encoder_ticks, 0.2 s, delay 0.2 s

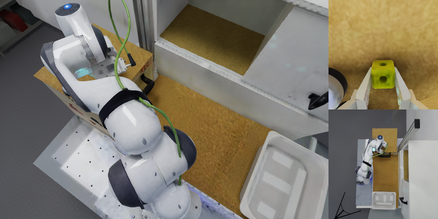R joints 19 3 45 -95 -2 96 48, 260 502 261, 0 0 -100, 89 -46 0, 33. Camera 4 24 926, 37 22 -90, 53 -85 1
2263,2087,2557,962,2026,3145,2591,33

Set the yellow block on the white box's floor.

2269,2100,2560,1029,2015,3089,2603,0
